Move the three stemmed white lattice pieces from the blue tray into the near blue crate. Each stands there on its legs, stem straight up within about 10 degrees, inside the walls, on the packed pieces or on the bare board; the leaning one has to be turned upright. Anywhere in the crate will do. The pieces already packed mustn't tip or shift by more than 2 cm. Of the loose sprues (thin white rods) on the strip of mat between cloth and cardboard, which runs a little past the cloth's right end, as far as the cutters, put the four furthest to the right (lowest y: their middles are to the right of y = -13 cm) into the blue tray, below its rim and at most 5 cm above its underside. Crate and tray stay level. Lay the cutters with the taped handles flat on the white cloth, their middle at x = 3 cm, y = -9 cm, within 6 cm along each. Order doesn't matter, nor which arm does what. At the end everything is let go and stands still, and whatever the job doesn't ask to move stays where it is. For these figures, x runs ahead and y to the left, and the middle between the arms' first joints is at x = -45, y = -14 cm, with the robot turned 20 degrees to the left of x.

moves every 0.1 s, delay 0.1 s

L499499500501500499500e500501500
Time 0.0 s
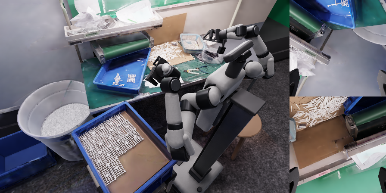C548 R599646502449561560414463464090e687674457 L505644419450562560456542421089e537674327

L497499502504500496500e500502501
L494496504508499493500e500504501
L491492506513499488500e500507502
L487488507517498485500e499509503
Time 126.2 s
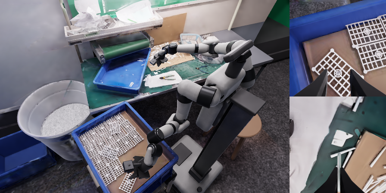C548 R524724531486598511429482568003e615658496 L479719314433571479469499595025e551713392

R466488481505491504500
R465488480504491504500
R465488481504492504500
R468492483504493504500
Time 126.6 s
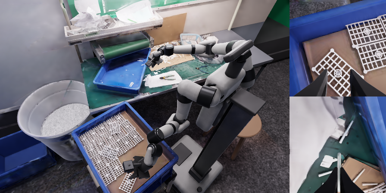C548 R512720522480597513423476559003e608658494 L479719314433571479469499595025e551713392

R468496481503492503500
R468497480503492503500
R468498480503493503500
R467498479503493503500
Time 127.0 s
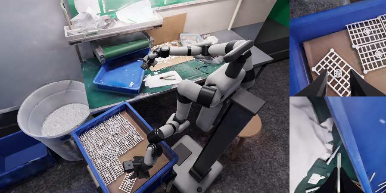C548 R501719514476596514418472550003e601659491 L479719314433571479469499595025e551713392

R468499478502493503500
R468499478502492503500
R468500478502492503500
R467499478502493503500
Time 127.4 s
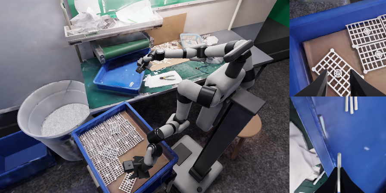C548 R489719505472595513414469541003e592660486 L479719314433571479469499595025e551713392

R468500478502494503500
R468500479501494504500
R473508484501495503500
R478516489500496502500
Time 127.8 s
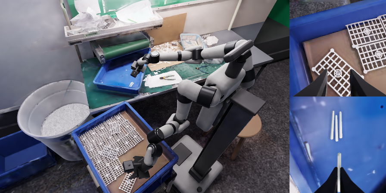C548 R478719497468594513412466532003e583659479 L479719314433571479469499595025e551713392

R484524494
R488524497
R492521497
R493517497
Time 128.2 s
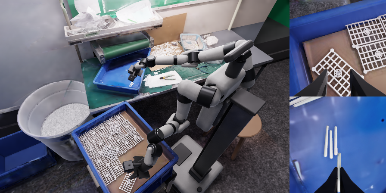C548 R473728496467594512411465530003e576660472 L479719314433571479469499595025e551713392

R493513497
R495512497
R495511496
R496510497
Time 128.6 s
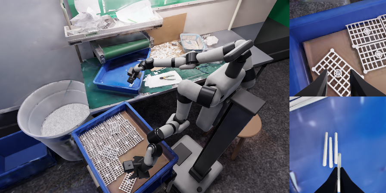C548 R471733496467594513412465530003e572660467 L479719314433571479469499595025e551713392

R498508496
R498508496
R498508499
R498511497
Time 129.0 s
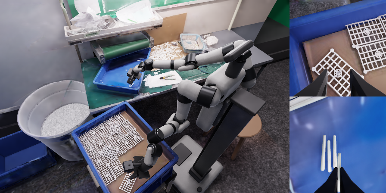C548 R470735497466593513412464530003e571662466 L479719314433571479469499595025e551713392

R498508495
R498503494499499501516
R498500496500499501516
R499500499501500500512
